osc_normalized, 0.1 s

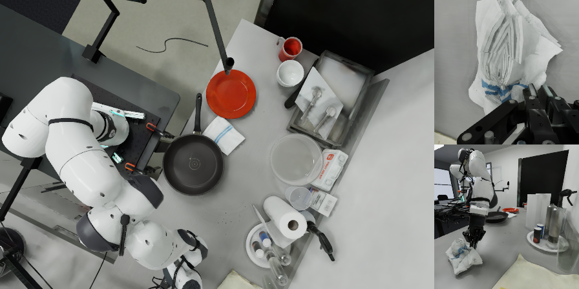R 590 -463 40, -1 -35 -94, 1 94 -35, 10. Camera 454 127 1080, -2 3 -100, 89 46 0

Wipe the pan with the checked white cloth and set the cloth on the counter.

[0.001, 0.017, -0.006, 0.000, 0.000, 0.000, 0.99]
